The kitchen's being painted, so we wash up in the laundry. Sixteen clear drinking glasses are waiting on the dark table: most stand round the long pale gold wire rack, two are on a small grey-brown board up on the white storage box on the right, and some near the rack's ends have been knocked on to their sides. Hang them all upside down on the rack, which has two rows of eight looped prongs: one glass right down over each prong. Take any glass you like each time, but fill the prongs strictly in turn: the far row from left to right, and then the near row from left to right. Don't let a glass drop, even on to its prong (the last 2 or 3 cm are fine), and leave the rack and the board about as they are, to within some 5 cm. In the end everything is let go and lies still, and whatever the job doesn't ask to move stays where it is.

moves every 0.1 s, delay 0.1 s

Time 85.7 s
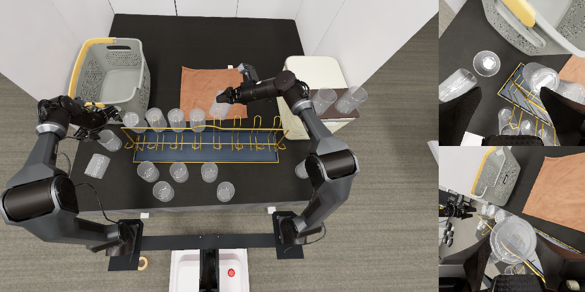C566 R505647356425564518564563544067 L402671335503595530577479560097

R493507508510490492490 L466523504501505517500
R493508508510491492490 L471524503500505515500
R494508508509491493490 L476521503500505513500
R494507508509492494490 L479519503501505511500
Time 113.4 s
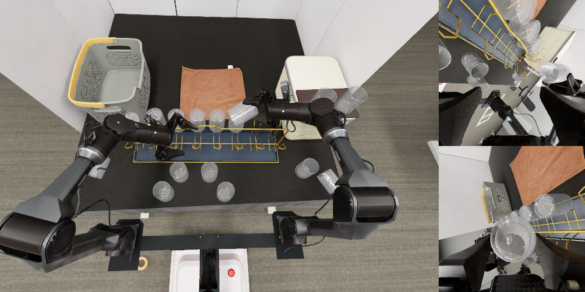C566 R528643347421551535546586477067 L481651314572567519548432556097

R511509513513486484490 L489519494512508520500
R511509514513486484490 L489518495512508520500
R512509514513487484490 L489520495512509520500
R512509515513487484490 L488522494511509520500
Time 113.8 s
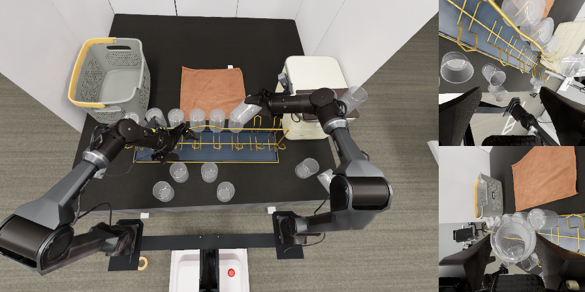C566 R530644351425558532561579496067 L479657311559579519566440544097

R512508515513487484490 L488522494511509520500
R512508515513487485490 L487522494511509519500
R512509515513486485490 L487521495511509519500
R512509515513486484490 L487521495511509519500
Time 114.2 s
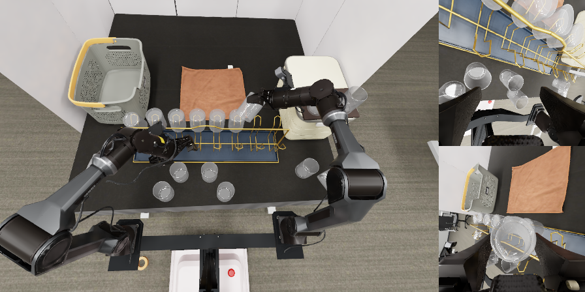C566 R533646355432567531573565520067 L475667307540589520585456528097

R512509515513486484490 L488521496511510519500
R512509515512487484490 L488521496512510519500
R511510514512487484490 L488520497511510518500
R507509510508491489490 L491513499509507512500
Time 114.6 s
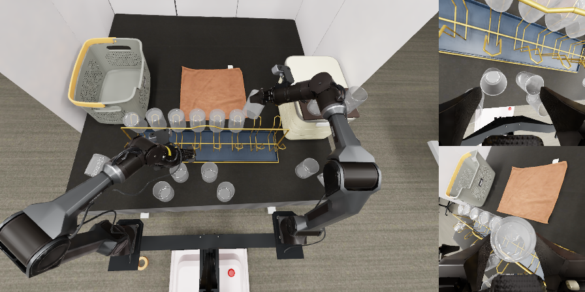C566 R536648359439573531578550538067 L472673304524594524595472515097

R506509509507491490490 L493511500507507510500
R504509509506492491490 L494511500507506509500
R504508508506492491490 L494512499506506509500
R503508507505493492490 L495511500505505508500
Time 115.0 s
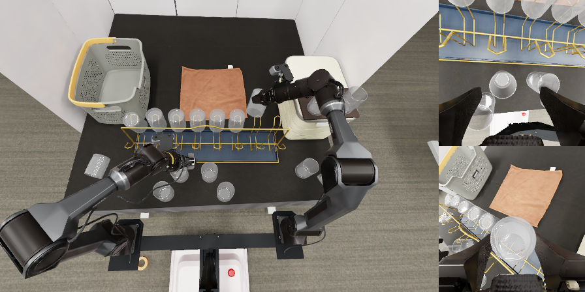C566 R539651362445577532579535550067 L469678302511595530599487504097

R502508506505494493490 L496510500505505507500
R502509505505494494490 L496510500505505506500
R502509506505494494490 L496510500504505506500
R502510507505495494490 L496510500504505506500
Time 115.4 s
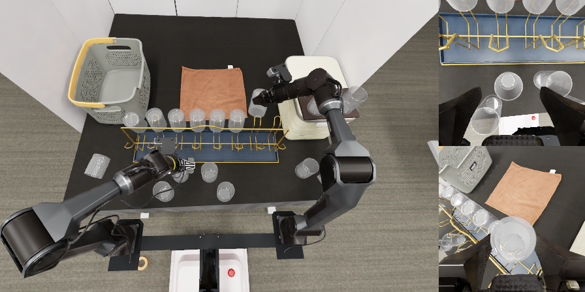C566 R540653362449580532577527557067 L467681301505594533600496498097

R501509507504496495490 L498508500503504504500
R501506506503498497490 L499505500502502502500
R500504505 L500503501
R500502504 L500503501
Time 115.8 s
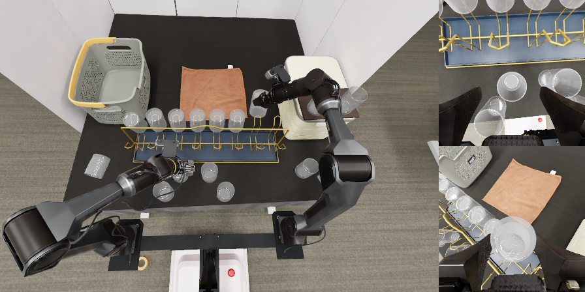C566 R541655363451581532576522561067 L466683301502594535600500495097

R500502504 L500503501
R500502504 L500503501
R500502503 L501502501
R499503502
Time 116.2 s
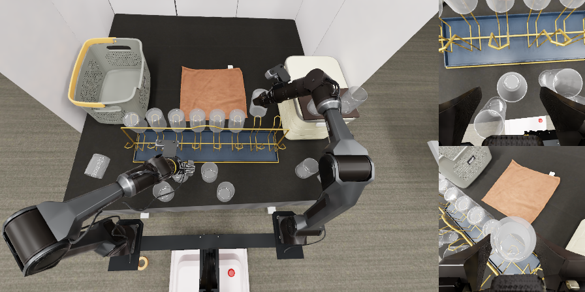C566 R541655364451581533576521562067 L466683301502594535600500494097

R499502501
hold
hold
hold
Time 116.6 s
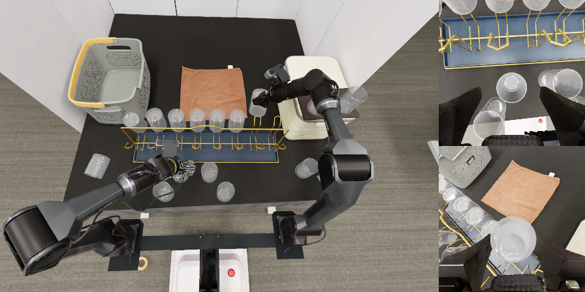C566 R541655364451581533576521562067 L466683301502593535600500494097

hold
R501514494 L501511501
R502528490 L501521501
R502536486 L502529502
R502535486 L502530502
R501521491503501501490 L503521502
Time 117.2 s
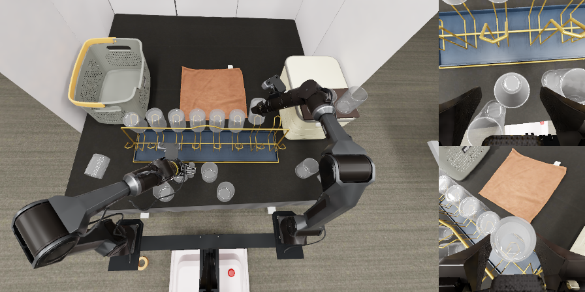C566 R541665361452582531576521562067 L466689301501594535600501494097

R501518493503501501490 L502518502
R501519493503501501490 L502518502
R501517494 L501517501
R501513495 L500513500
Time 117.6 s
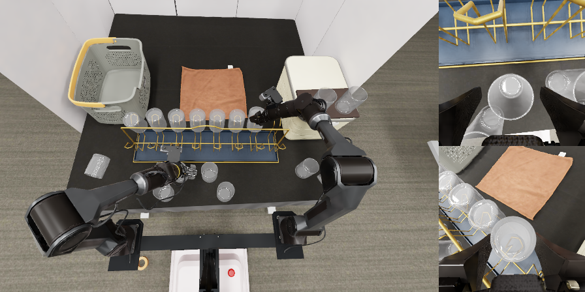C566 R541676357452582532575520563067 L467698302502594535600501494097

R501504498501501502514 L500507500500500500460
R501499500501501502511 L500503501500500500460
R501497500501501502506 L500500501500500500474
R502499498 L500500500500500500491
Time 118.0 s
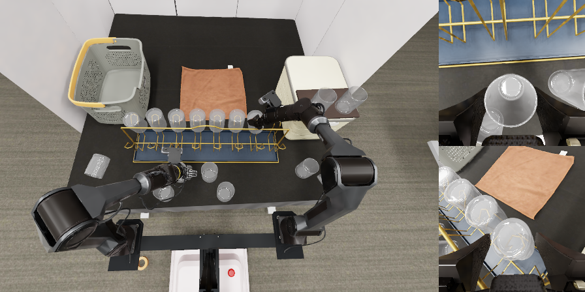C566 R541678356451581533575520563077 L467700302502594535600501494067

R503501498 L500500500500500500491
R503502497 L500500500500500500491
R502493500 L500490500
R502483504 L500480500
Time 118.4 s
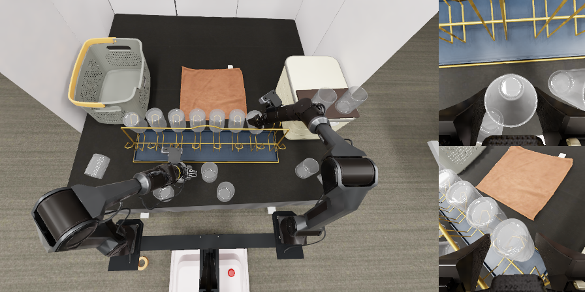C566 R541677356450580534575520563077 L467700302502594535600501494067

R501473506 L502467501499498497490
R500467507498501501500 L507455502499496493490
R496466501494504505500 L513450504497494486490
R494467496491507508500 L516450504495492482490
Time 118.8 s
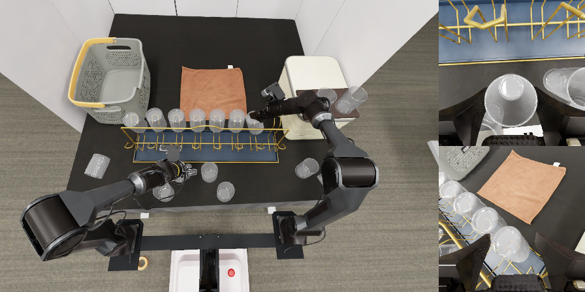C566 R541669359450579535576520562077 L467692301503594533600498496067

R492472489488510512521 L518454503494491479490
R491476486486512514521 L519457503493490478490
R489481484485513516510 L520460504493490477490
R488482484485513517500 L520461504493490477490
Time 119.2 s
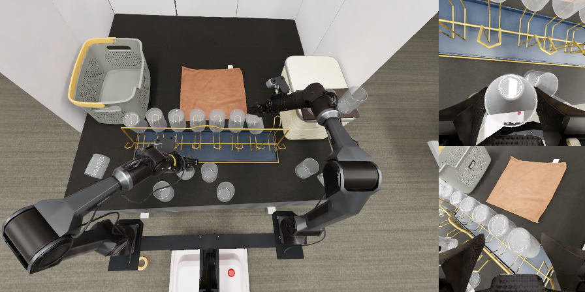C566 R539660357445577531579537549097 L473681301519595526597478509067

R487484483485513517500 L520461506494490476490
R487487481485513517500 L520460507494491476490
R487489481484512518500 L519460509494491475490
R487490481484512518500 L518459511494491475490
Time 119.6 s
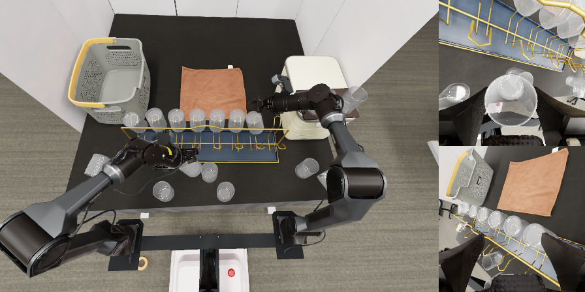C566 R537654354437572531578554532098 L477673302535591521589460522067

R487489481484512518500 L516459513494491475490
R487489481484512517500 L515459515495491475490
R488488481484512517500 L514460517495491475490
R488488482484512517500 L513461518494491475490
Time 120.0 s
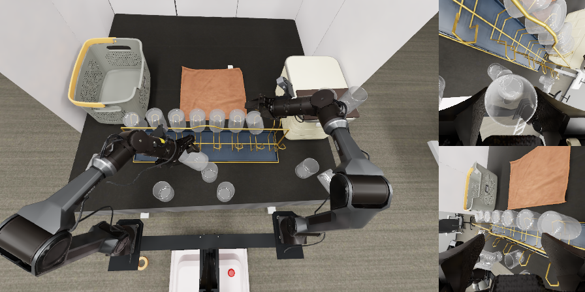C566 R534650349429564530569571511098 L481664306554582519574443536067

R488489482484512518500 L511462520494492475490
R487489482484512518500 L510462520494492475490
R487488482484512518500 L510462521494493475490
R488488483484512517500 L509461521494493474490
